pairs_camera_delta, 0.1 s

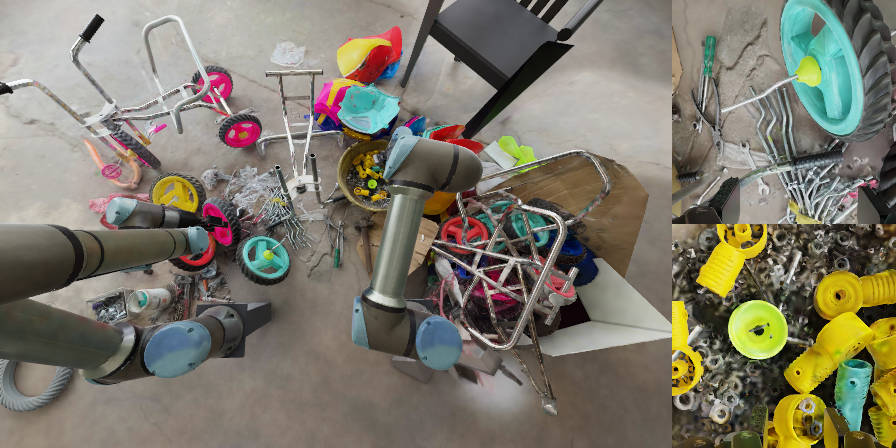R 250 -282 1255, -7 23 97, -28 -94 20, 35. L -444 12 906, 42 15 90, -90 22 38, 70. Camera 1290, 1 -23 -97

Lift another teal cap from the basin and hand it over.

R: position x=+5 y=-11 z=+6 rotation rx=+0.2 ry=+0.1 rz=+0.7 grip=+1 | L: position x=+0 y=+0 z=+0 grip=-1
